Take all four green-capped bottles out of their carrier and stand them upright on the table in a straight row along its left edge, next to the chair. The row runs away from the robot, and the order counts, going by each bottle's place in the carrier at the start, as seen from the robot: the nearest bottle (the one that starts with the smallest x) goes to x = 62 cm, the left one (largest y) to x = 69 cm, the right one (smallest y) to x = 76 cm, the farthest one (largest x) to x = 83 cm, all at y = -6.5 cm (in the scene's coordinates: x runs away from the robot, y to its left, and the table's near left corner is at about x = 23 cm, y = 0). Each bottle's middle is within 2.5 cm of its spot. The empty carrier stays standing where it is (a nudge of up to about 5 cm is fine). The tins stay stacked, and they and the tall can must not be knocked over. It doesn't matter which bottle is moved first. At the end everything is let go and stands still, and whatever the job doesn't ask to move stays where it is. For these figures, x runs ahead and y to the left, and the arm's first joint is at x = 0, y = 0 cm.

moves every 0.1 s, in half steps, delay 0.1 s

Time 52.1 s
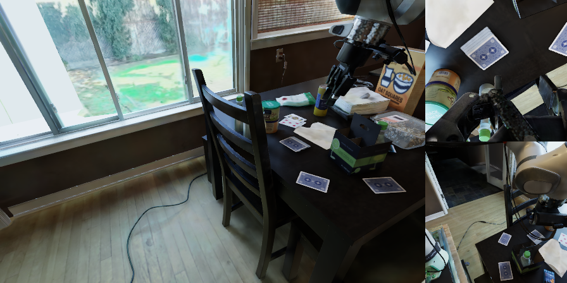C533 R589571406473596504482499402046e603453298

R584498427502468498500
R584498425502466498500
R586498425500466496500
R582500427500466496500
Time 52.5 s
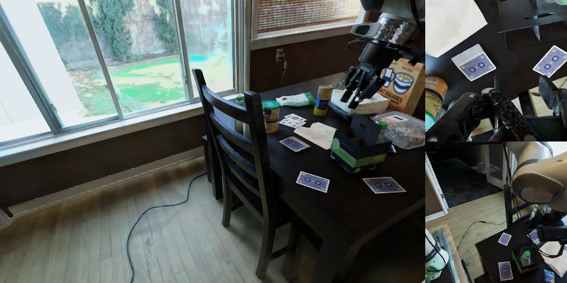C533 R602572399472596501496500400046e605451295

R563500439500474496500
R553500443500476496500
R546500448500478496500
R542498450500480496500
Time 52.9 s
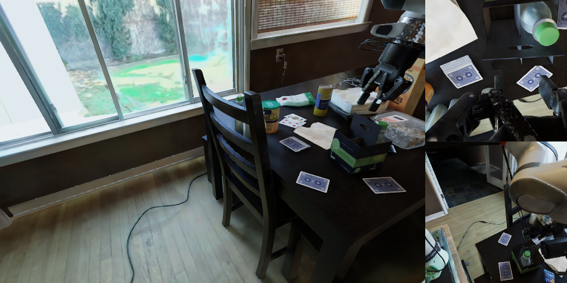C533 R611572394472596499507501400046e607451292

R538498453498482496500
R533498457498484496500
R529500461498488496500
R525500466500492496500
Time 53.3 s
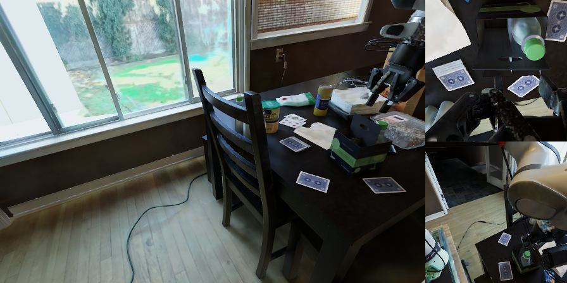C533 R616572391473596497513501401046e607451291

R525502466498494496500
R525502466
R525504468
R522502470
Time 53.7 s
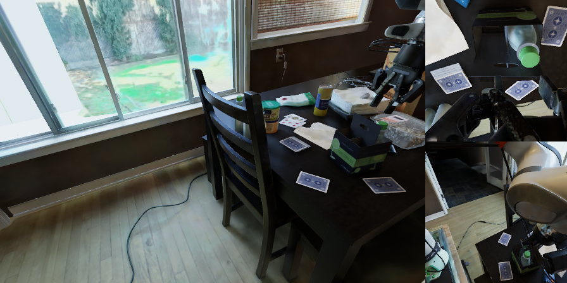C533 R619573390473596497513500401046e608451291

R516502471
R512500473
R508500473
R508500473
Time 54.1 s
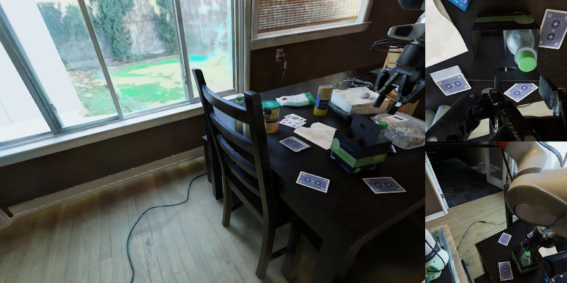C533 R620573390473596497513501401046e608451291

R508500473
R508500473
R506498477
R501496484
R497496490
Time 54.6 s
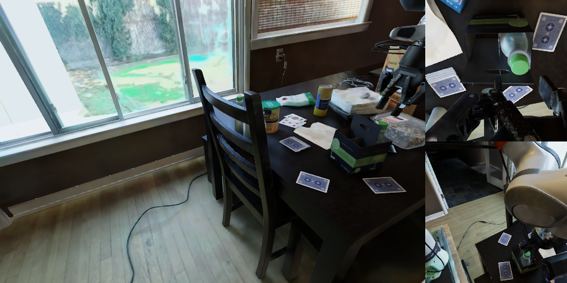C533 R621573387475597495515499401046e608450290

R498498496
hold
hold
hold
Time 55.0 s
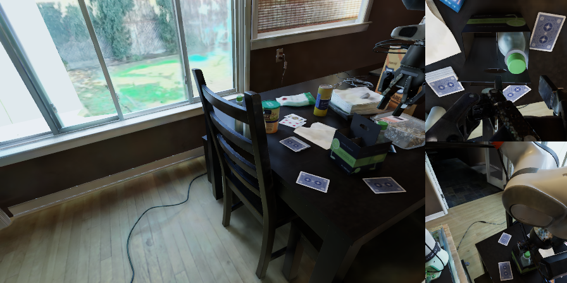C533 R621573387475597495515499401046e608450289

R496522504502500502500
R495546508504500502500
R495564508
R493576513506502503500
R493570515506502501500
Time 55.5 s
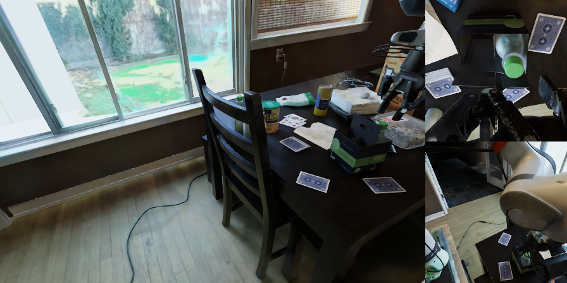C533 R621577385474597495517500401046e608450290

R495560516
R496542518504504500460
R496526520504504502460
R497494512502504502460
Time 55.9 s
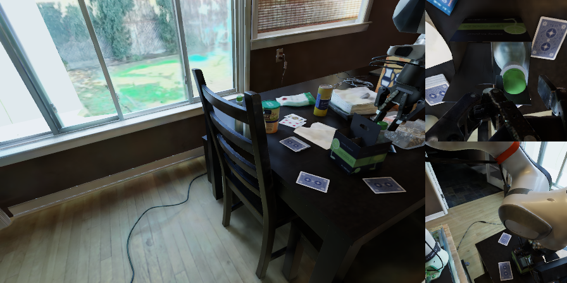C533 R621584384474596496517500401040e608451294

R499468506502504502465
R500426504498504498474
R500388504496504494475
R501354510496504494475
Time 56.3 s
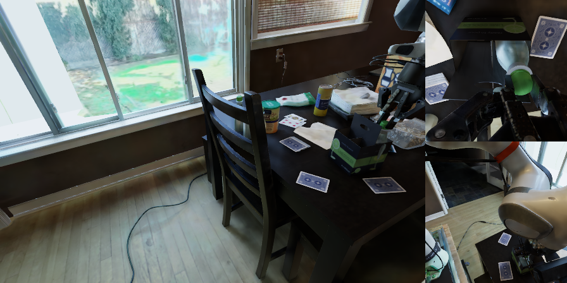C533 R621581384474596495517499401025e608451292

R501334516498506496490
R499332514500506498490
R501336512500506498490
R501348508500506498490
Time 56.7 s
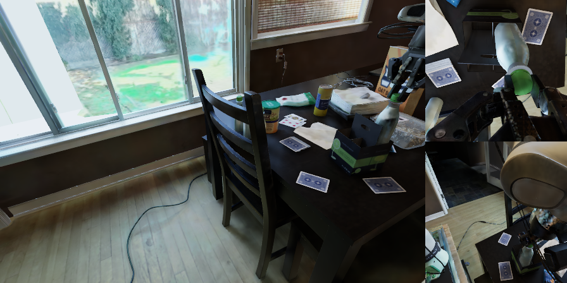C533 R621559384476597493517498402025e608449282

R501356508500506498490
R499392512502506500490
R496424518504504504490
R496460518
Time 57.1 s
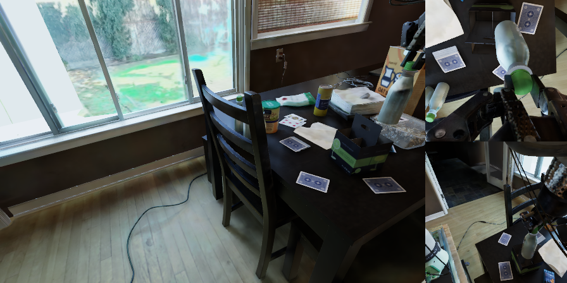C533 R622540384476597495517499401025e607448275

R496482518
R493490517
R492492519
R492492519
R492492519
R492492519
R492492519
R492492519
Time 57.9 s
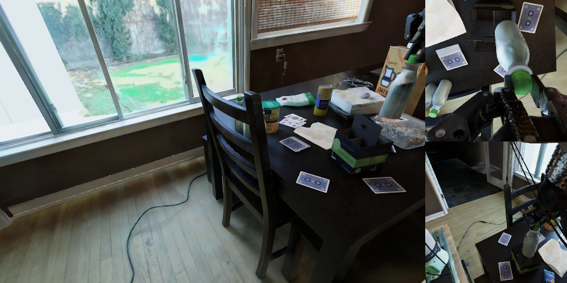C533 R622537384475597496517500401025e607448274

R493494517
R497496512
R499500506
hold
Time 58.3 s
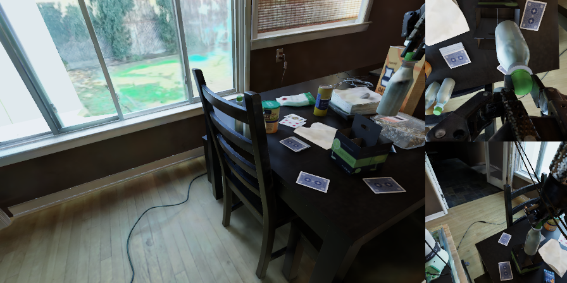C533 R621536386474597496516500401025e607448275

hold
hold
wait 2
R479500508
R459498517
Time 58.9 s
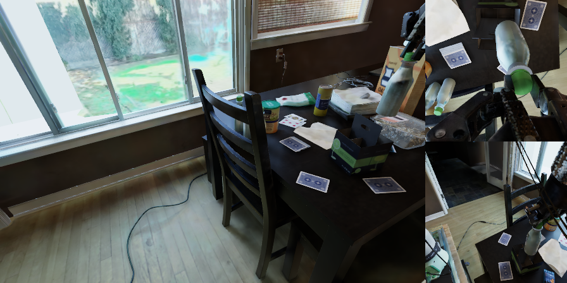C533 R621536387474597496515500401025e607448276

R434500532500510500490
R419502541500518498490
R414504547502526498490
R412506551504530498490
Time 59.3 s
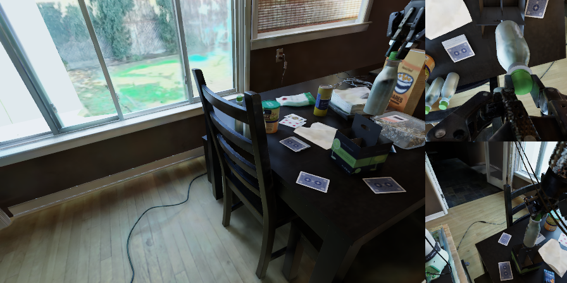C533 R611535389473596496510499401025e607448276

R443506541504522498490
R445506539504524498490
R441504543504528498490
R455504538504524498490
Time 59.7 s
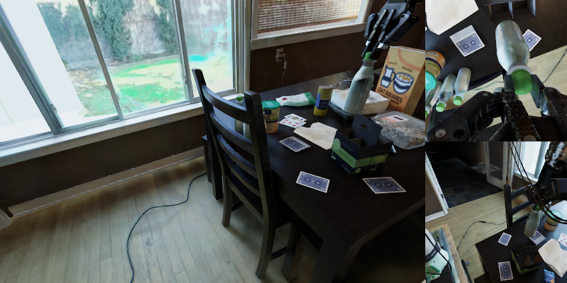C533 R600536394473596499498498400025e605448278

R443504541504524498490
R435504544504528498490
R451504538504522498490
R443504541504524498490
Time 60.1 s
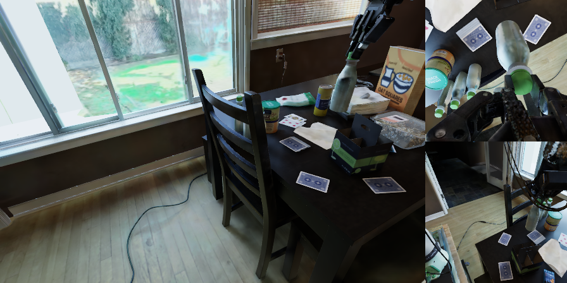C533 R591535398473596502485498401025e604448279

R435506544504528498490
R451506538506522498490
R443514541506524498490
R437520543506528498490
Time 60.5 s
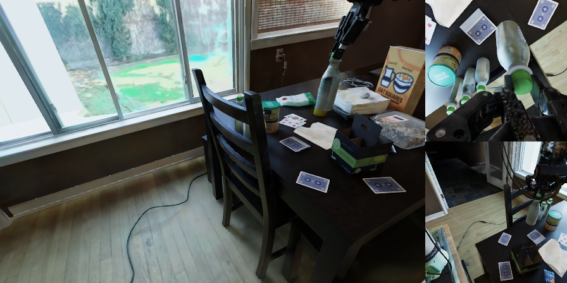C533 R582536402474596505474497404025e603449281

R427530544506532498490
R419540545504534498490
R421552543504534496490
R427562540506534496490
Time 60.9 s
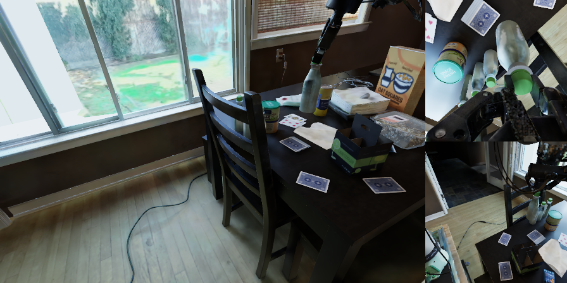C533 R571539407475596509459497409024e601449285

R456548532505524494490
R464556525505524494490
R468562521507526491490
R462574521507532491490
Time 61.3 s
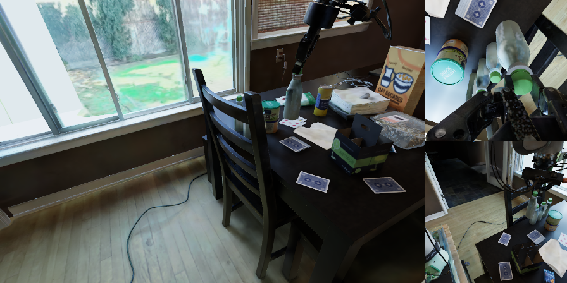C533 R561547411476596511446496416024e599450290

R455584518507532493490
R469564513507522493490
R473566512508516495490
R473568514508512495490
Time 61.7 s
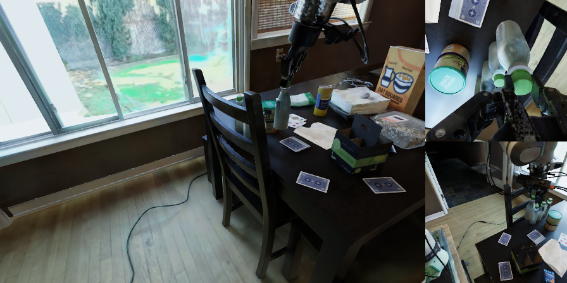C533 R554557413479597515434497425024e596452296

R471578514508506495490
R469588515508502495490
R479568512508500495490
R487566509508498495490
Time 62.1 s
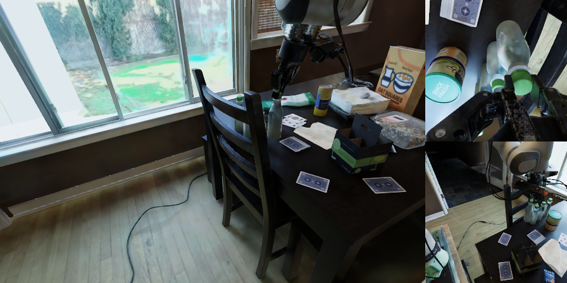C533 R549568414480597516431497428024e594454301

R493556509508498495490
R495552506508498495490
R494540504508498497490
R496536504508496497490
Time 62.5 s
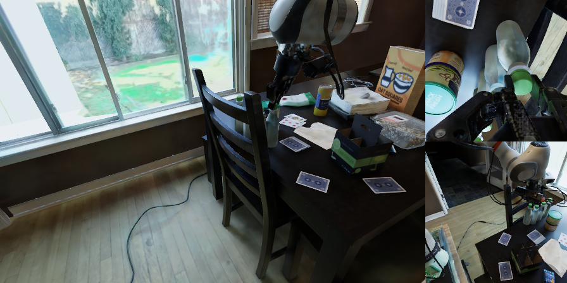C533 R547576415481597516430498428024e592457307

R500530502508496497490
R502528502508496497490
R502524500508496497490
R502522500508496497490
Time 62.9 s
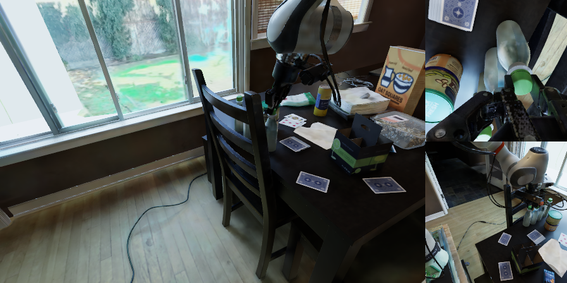C533 R546581416481597516430498429024e592459309

R502518498508496497490
R504518500508496497490
R506518500506494498490
R506514500506494498490
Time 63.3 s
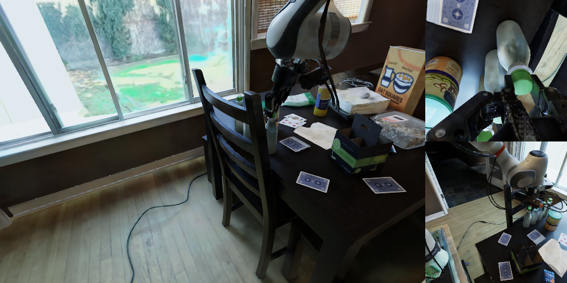C533 R547584416481597516430498429024e591459311

R506510500506494500490
R504504502508494499490
R504504502508494499490
R504504502508494499490
R504504500506494500490
R504504500506494500490
R504504500506494500490
R504504500506494500490
R504504500506494500490
R506504500506494500490
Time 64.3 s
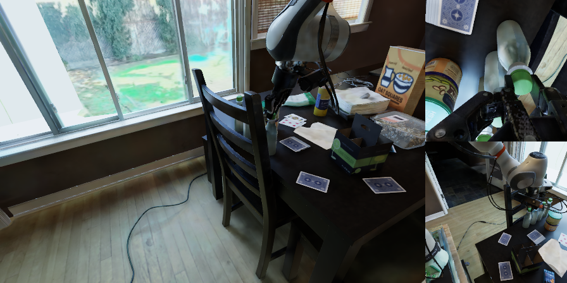C533 R547585416481597516430498429024e591460312

R506502498504496498490
R506502496
R506502496
R506502496
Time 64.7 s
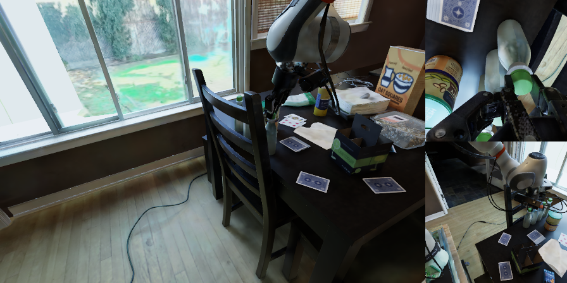C533 R547585416480597517431499428024e592460312

R506504496502498498530
R506504496502498498530
R506502496502500498530
R506498496500500498522
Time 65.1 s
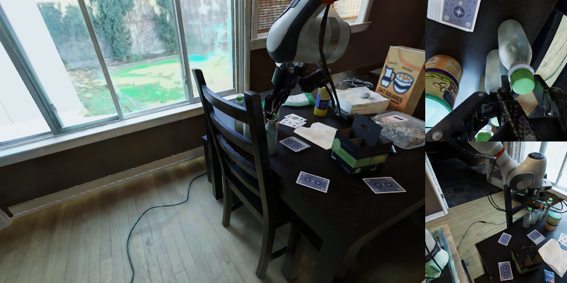C533 R547585416481597517431499427036e592460312

R504478496500500500513
R504462496500500500505
R507422493
R513390487
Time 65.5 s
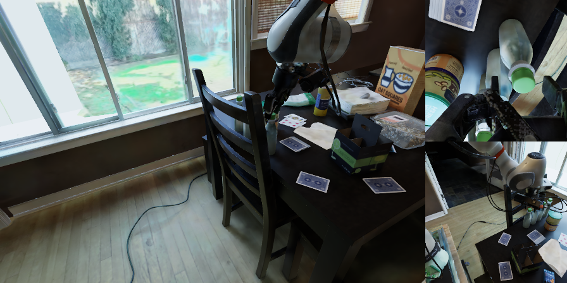C533 R547584417481596519431500427054e592459310

R526378474
R537378461
R548396452
R557414441
